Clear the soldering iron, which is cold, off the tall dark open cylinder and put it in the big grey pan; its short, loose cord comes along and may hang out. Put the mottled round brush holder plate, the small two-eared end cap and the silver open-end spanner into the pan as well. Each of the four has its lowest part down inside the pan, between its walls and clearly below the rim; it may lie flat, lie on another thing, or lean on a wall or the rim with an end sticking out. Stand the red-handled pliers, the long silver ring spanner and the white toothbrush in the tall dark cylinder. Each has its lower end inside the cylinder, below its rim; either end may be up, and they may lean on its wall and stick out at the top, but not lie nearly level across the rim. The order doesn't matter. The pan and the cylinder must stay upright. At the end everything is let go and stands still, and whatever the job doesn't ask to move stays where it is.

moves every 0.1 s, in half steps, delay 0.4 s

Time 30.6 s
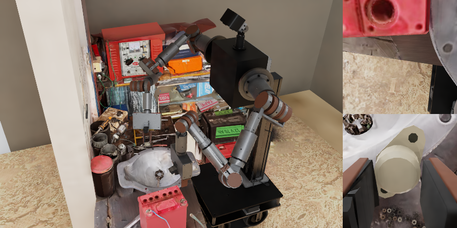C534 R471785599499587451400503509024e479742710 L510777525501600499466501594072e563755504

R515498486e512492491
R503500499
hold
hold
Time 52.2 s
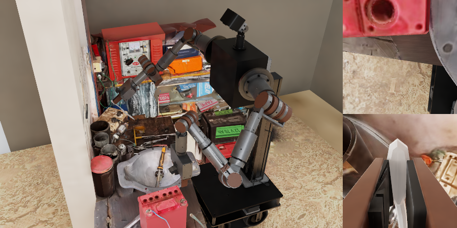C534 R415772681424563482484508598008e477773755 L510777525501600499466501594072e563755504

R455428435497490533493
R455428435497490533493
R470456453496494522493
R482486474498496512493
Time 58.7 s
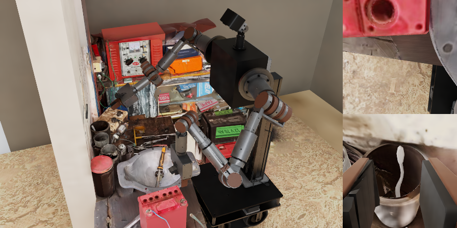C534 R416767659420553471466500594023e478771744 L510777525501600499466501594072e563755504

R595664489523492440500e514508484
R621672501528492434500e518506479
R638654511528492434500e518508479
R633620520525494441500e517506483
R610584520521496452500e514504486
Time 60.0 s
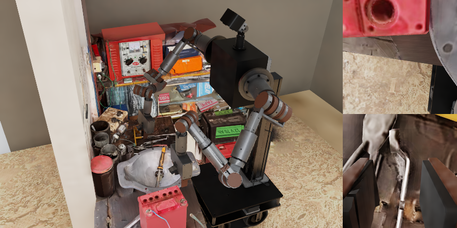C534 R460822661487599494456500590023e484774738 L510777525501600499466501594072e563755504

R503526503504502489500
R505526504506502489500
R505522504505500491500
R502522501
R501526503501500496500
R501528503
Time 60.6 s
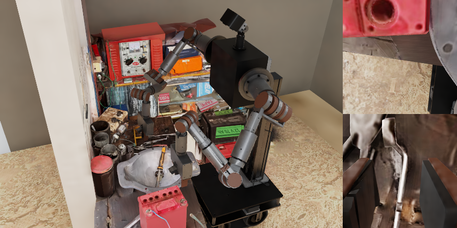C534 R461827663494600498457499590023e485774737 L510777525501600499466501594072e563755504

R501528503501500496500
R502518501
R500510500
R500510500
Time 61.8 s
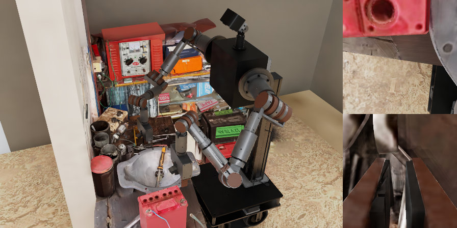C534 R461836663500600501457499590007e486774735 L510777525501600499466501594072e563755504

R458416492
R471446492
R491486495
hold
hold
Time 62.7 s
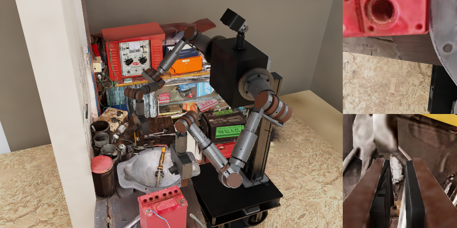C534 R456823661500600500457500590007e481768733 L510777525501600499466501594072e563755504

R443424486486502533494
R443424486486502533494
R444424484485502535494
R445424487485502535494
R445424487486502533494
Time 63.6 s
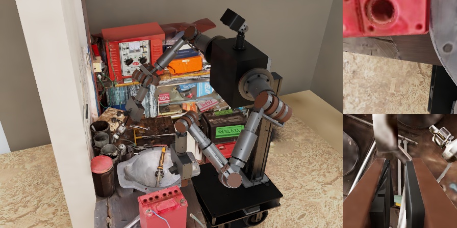C534 R435794656454587482460498592007e474764738 L510777525501600499466501594072e563755504

R446424485485502535494
R448424486486502533494
R445422487488502534494
R447424487488502534494
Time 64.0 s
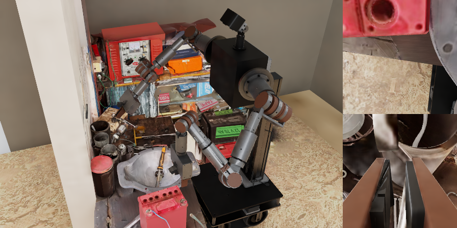C534 R422777652433570474462498593007e471761740 L510777525501600499466501594072e563755504

R447424487486502533494
R447424487486502533494
R445432487486502533494
R445438487486502533494
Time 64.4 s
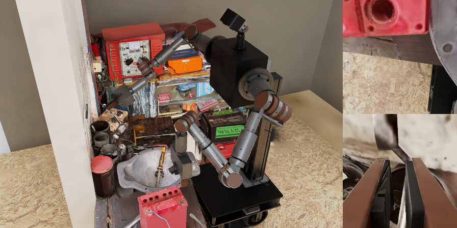C534 R410760649417546469464498593007e469759742 L510777525501600499466501594072e563755504

R470482496494502517494
R494522500
R500528500501500498494
R500528500
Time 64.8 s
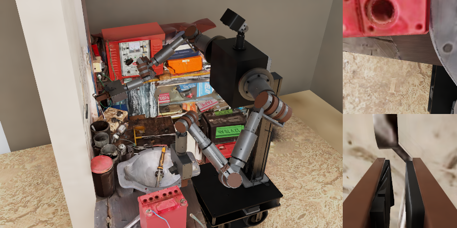C534 R398744646408519466466500594007e467758743 L510777525501600499466501594072e563755504

R498528499501500498494
R498530499501500496494
R500528500
R500526500
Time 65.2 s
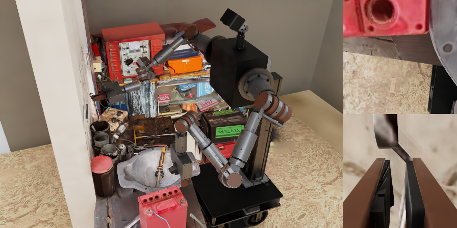C534 R395745645407515467466499594007e468759744 L510777525501600499466501594072e563755504

R500528500501500498494
R500528500
R500528500501502498494
R500530500501500496494
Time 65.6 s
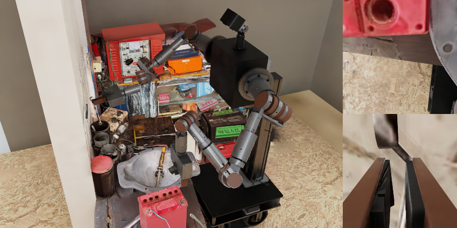C534 R395751646407516467466499594007e469761744 L510777525501600499466501594072e563755504

R500528500
R497528501
R498528499501502498494
R500528500
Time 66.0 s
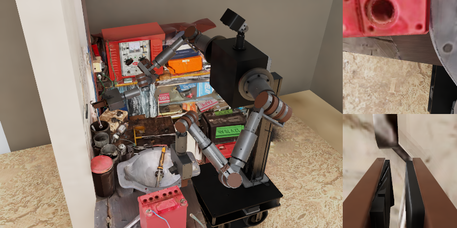C534 R395757645407518467467499594007e471763745 L510777525501600499466501594072e563755504

R500528500499500497494
R500528500
R500528500
R500528500501500498494
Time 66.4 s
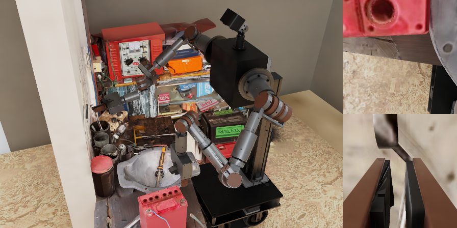C534 R394764646407519468467499594007e472765745 L510777525501600499466501594072e563755504

R500528500
R500528500
R500528500501500498494
R500528500
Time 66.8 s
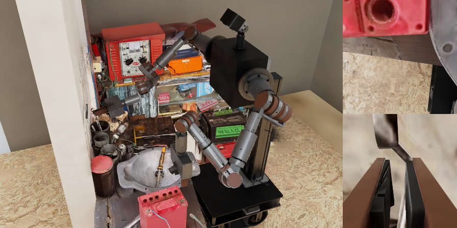C534 R394769646408520468467500594007e474767745 L510777525501600499466501594072e563755504

R500528500
R500528500
R500528500
R500528500
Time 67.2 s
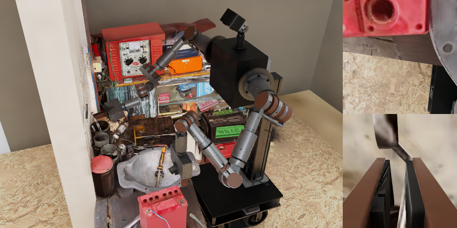C534 R394775646408521468467500594007e475768745 L510777525501600499466501594072e563755504

R502528501
R502528501
R500530500
R500528500
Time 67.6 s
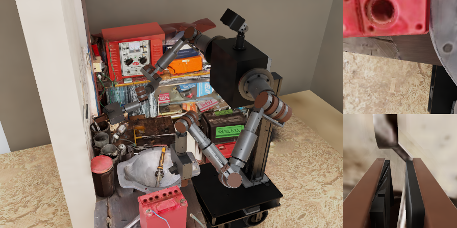C534 R394781645408521468467500594007e477770745 L510777525501600499466501594072e563755504

R500520500
R500514500
R500508500501500498516
R500502500501500498516
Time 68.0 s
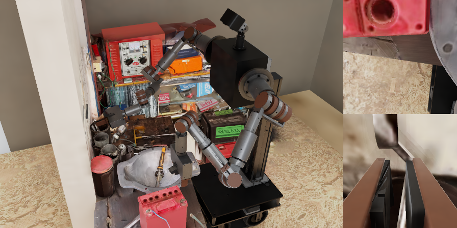C534 R394788646408521468467500594007e479772745 L510777525501600499466501594072e563755504

R500500500500500500505
hold
hold
hold
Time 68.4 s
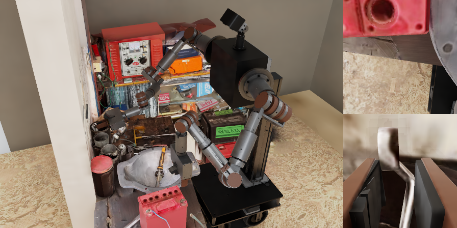C534 R394790646408522468467500594019e479772745 L510777525501600499466501594072e563755504

R502494501
R504488501
R509476503
R515464505
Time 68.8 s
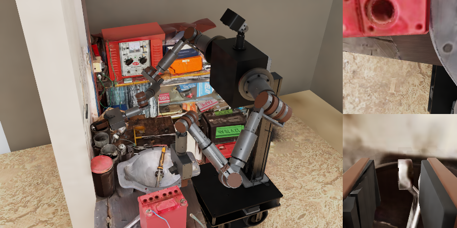C534 R394790645408522468467500594022e479772745 L510777525501600499466501594072e563755504

R536448513503500492516
R553438519506500483516
R562436518506498477500
R565448521510500472500
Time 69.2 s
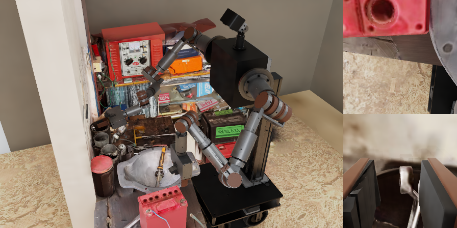C534 R396787646408523468467500594022e479772746 L510777525501600499466501594072e563755504

R565448521510500472500
R565448519508498471500
R537470509503498484500
R506490500
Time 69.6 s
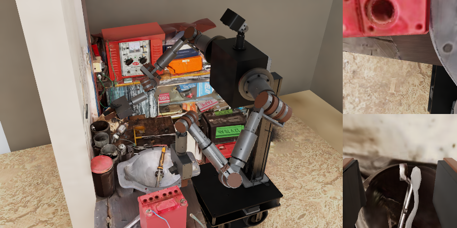C534 R408776650413538470467499594038e475769747 L510777525501600499466501594072e563755504

hold
hold
R503516499502502494500e501500496
R513558494503506480500e507502486
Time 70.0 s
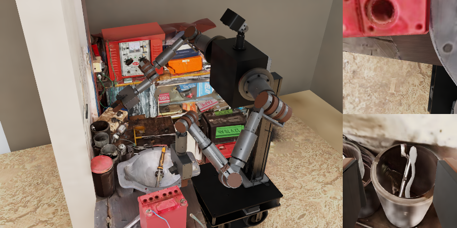C534 R418767653420552471466500594038e472764744 L510777525501600499466501594072e563755504

R529604489505510462500e513504475
R550638490509514446500e519504464
R575650493511518438500e523504459
R596650498513520434500e526504456
R610632501514520437500e527504459
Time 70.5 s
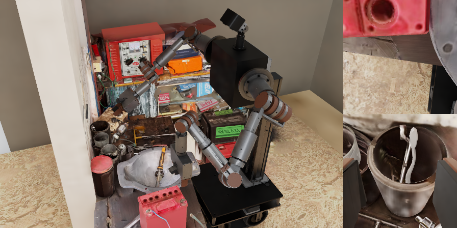C534 R420776653425562475470501595038e473764741 L510777525501600499466501594072e563755504

R611606504514520443500e524502462
R592574505511516457500e518500473
R554540504507508475500e512502485
R519512500501502490500e505500493
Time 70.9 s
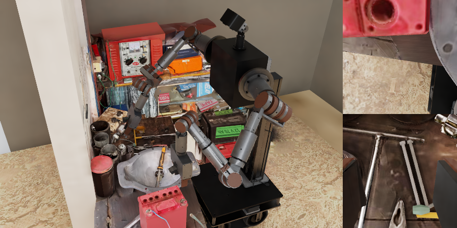C534 R438808652460591490485504599038e477765733 L510777525501600499466501594072e563755504

hold
hold
hold
hold
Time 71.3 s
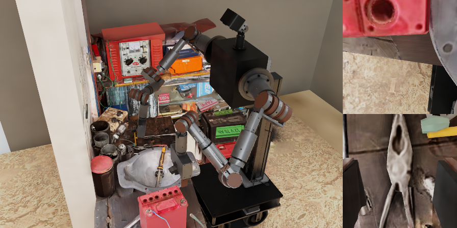C534 R453822653485599499495500600038e481765728 L510777525501600499466501594072e563755504

R500512500501500496500
R500524500501500490500
R500528500500500487500
R500528500500500489500
R500524500501500490500
R500524500501500492500
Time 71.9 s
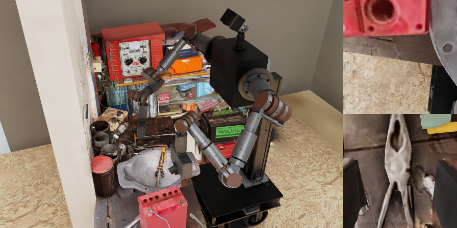C534 R454824653488599500495499600038e481765727 L510777525501600499466501594072e563755504

R501526498
R501528503501500498500
R499526502501500496500
R500516500
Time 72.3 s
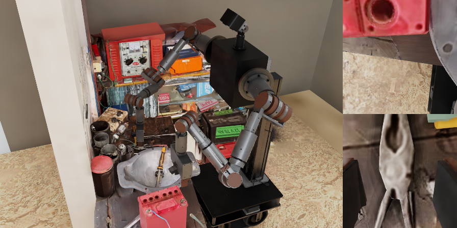C534 R454830653496600501495499600038e482764726 L510777525501600499466501594072e563755504

R501508498
R500508500
R500504500500500500462
R500500500500500500462
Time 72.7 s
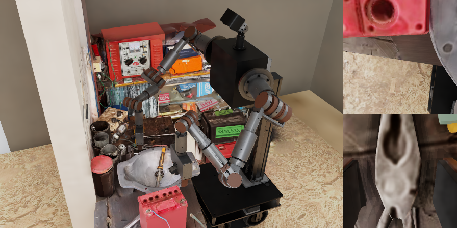C534 R454835654499600501495499600038e482765725 L510777525501600499466501594072e563755504

R500500500500500500474
R500500500500500500474
R500500500500500500474
R500488500
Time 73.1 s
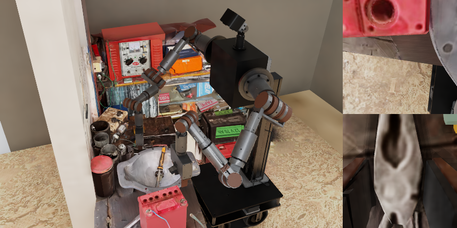C534 R454836653499600500495499600027e483765725 L510777525501600499466501594072e563755504

R500476500
R479446499
R459416496
R472446496
R492486497
hold
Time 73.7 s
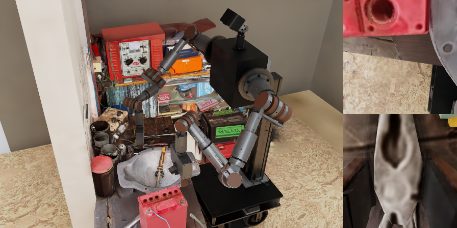C534 R454833653500600501494499600027e482764725 L510777525501600499466501594072e563755504

hold
hold
hold
R478468496497496516490
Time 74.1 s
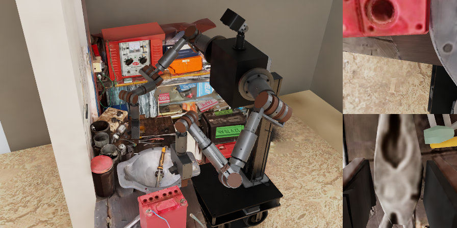C534 R449823653499600500495500600027e478759724 L510777525501600499466501594072e563755504

R456436497494494530490
R452428498492494533490
R450426497492496535490
R450424497494494536490
R450426497494494534490
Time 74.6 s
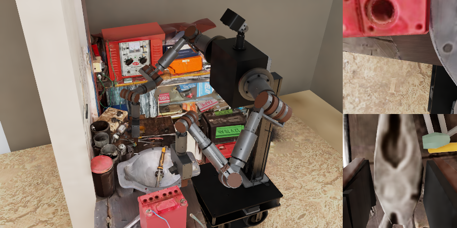C534 R447819652492600499493501600027e477759725 L510777525501600499466501594072e563755504

R450426497492494533490
R451426495492494533490
R452426498494494536490
R453424496494494536490
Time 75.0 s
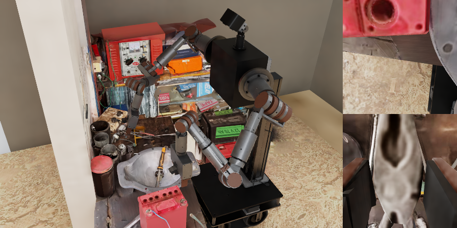C534 R436803652466594493488504599027e473757730 L510777525501600499466501594072e563755504

R452426498492494533490
R452426498492494533490
R452426498494496534490
R455424497492496533490
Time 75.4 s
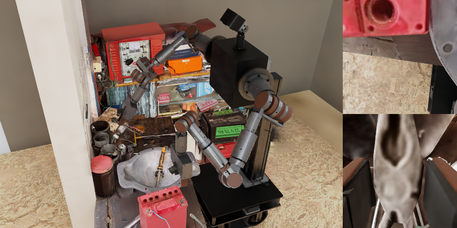C534 R425787651443581486482505598027e469754734 L510777525501600499466501594072e563755504

R455424497492494533490
R452426498494494534490
R454426498494494534490
R454426498494494534490
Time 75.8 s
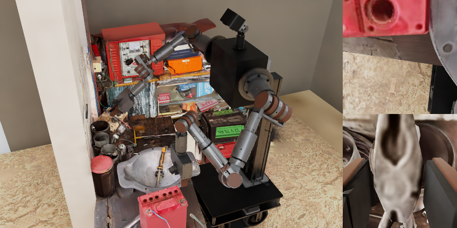C534 R415770650425563479477505597027e465750738 L510777525501600499466501594072e563755504

R453426500492494533490
R453426500492494533490
R464464500495496526490
R477508500497498514490
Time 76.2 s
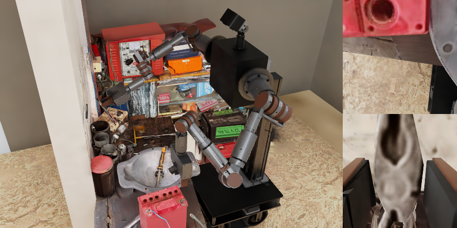C534 R404754649413540472471503596027e461747743 L510777525501600499466501594072e563755504

R483518500499500508490
R491522501
R497526501
R500528500
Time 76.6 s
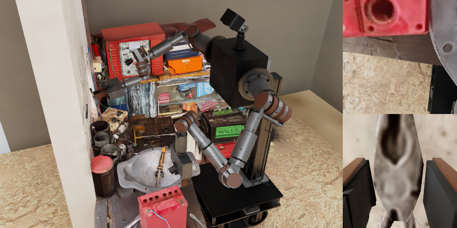C534 R396742648407518467466501594027e459746748 L510777525501600499466501594072e563755504

R500528500501500498490
R500530500
R500528500501500498490
R500530500
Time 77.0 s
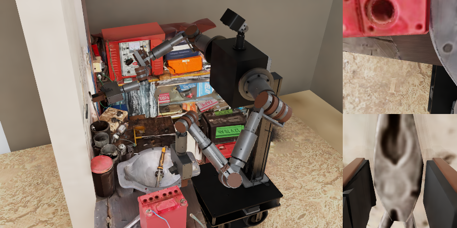C534 R393748649407516468467500594027e460749749 L510777525501600499466501594072e563755504

R500522500501500498490
R500524500
R499526497501500498490
R500528500
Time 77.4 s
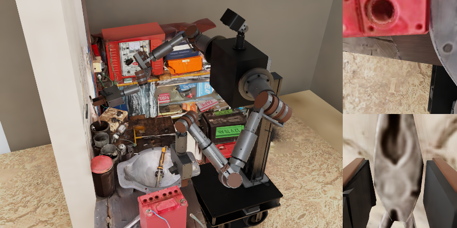C534 R393754649407518468467499594027e462751750 L510777525501600499466501594072e563755504

R500526500501500498490
R500528500
R500528500501500498490
R500530500
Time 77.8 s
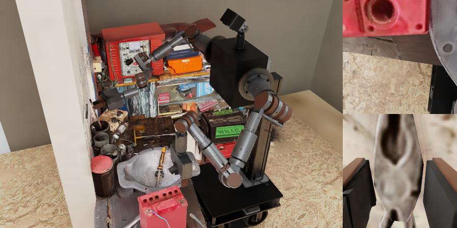C534 R393759649407519468467499594027e463753750 L510777525501600499466501594072e563755504

R500522500
R500524500501500498490
R500526500
R500528500
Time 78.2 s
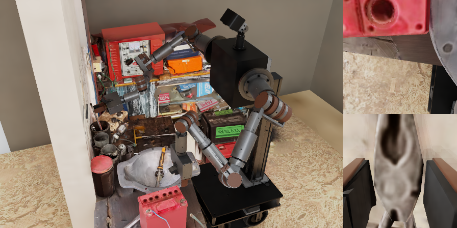C534 R393766649408521468467499594027e464756750 L510777525501600499466501594072e563755504

R500530500
R500528500501500498490
R500528500
R500528500
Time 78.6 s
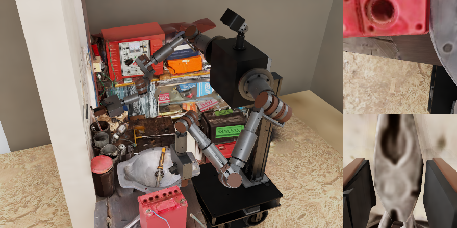C534 R393771649408521468467499594027e465758750 L510777525501600499466501594072e563755504

R500524500
R500524500
R500526500
R500528500
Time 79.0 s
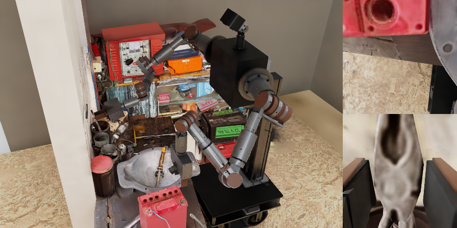C534 R393777649408522468467499594027e467760750 L510777525501600499466501594072e563755504

R500528500
R502528501
R502528501
R500528500
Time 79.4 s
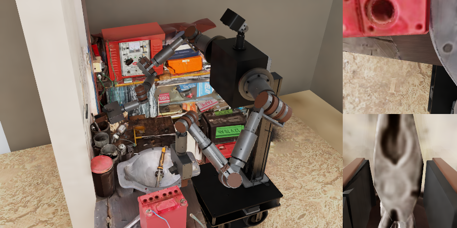C534 R393782649408522468467499594027e468762750 L510777525501600499466501594072e563755504

R500518500
R500512500
R500512500
R500508500501500498516
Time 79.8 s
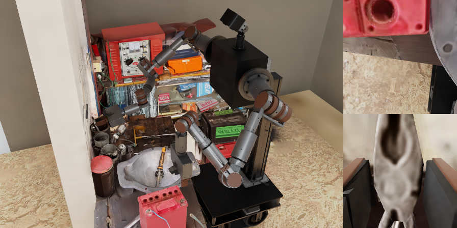C534 R393788649408522468467500594027e470764749 L510777525501600499466501594072e563755504

R500502500501500498516
R500498500500500500509
hold
hold
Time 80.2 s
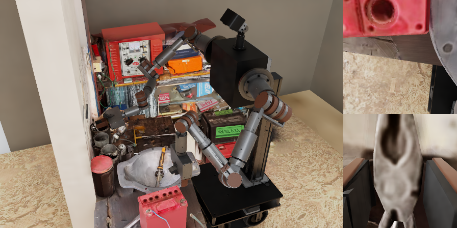C534 R393791649408522468467499594030e471765749 L510777525501600499466501594072e563755504

hold
R502496501
R504490501
R509474503
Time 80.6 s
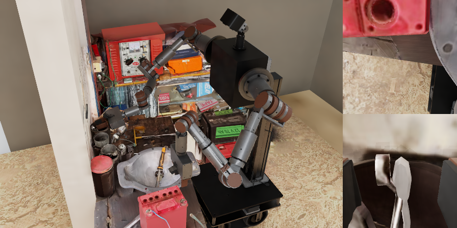C534 R393791649408523468467499594043e471765749 L510777525501600499466501594072e563755504

R515462505
R534448512503498491500
R553438519506500483500
R561436520506500477500
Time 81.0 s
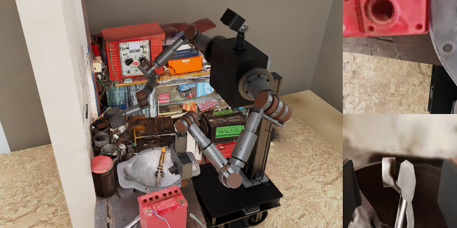C534 R394789648408523467466500594043e471764749 L510777525501600499466501594072e563755504

R564448523510500472500
R567448522510498472500
R567448520508498471500
R534468512503500484500
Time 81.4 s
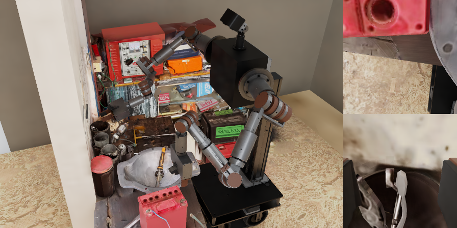C534 R403779652411533469467499594043e467760752 L510777525501600499466501594072e563755504

R504490501
hold
hold
hold
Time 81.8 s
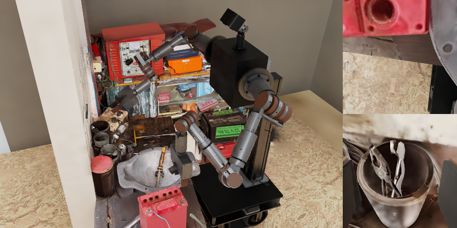C534 R417768657420552471466500594043e462753751 L510777525501600499466501594072e563755504

hold
hold
hold
hold
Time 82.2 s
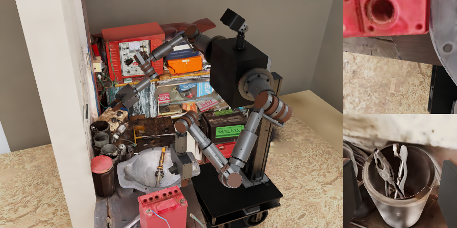C534 R417767656420553471466501594043e462752750 L510777525501600499466501594072e563755504

hold
hold
hold
hold
